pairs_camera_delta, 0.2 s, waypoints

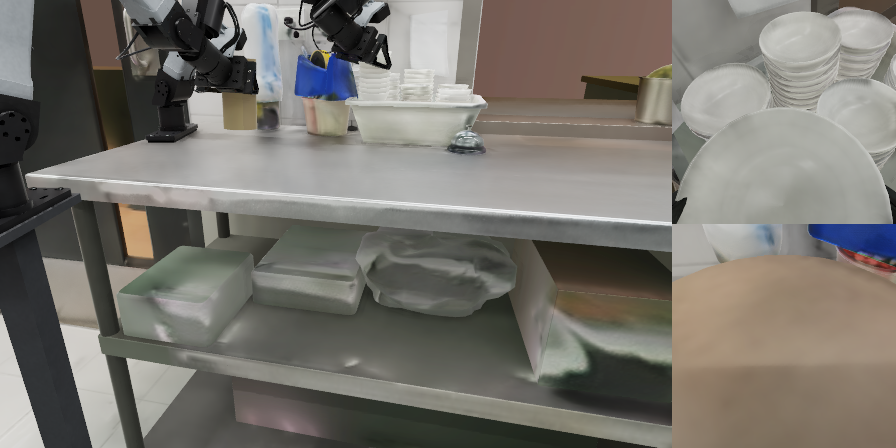R -214 -297 956, 20 8 98, 97 12 -21, 77. L 89 -371 1000, 62 28 73, 63 37 -68, 73. Camera 557, 0 -93 -37

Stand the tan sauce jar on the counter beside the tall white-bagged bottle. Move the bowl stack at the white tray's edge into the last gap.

R: position x=+8 y=-29 z=+65 rotation rx=+1.8 ry=+3.4 rz=-0.5 grip=-41 | L: position x=+13 y=+46 z=+22 rotation rx=-3.6 ry=+0.6 rz=+0.3 grip=-41
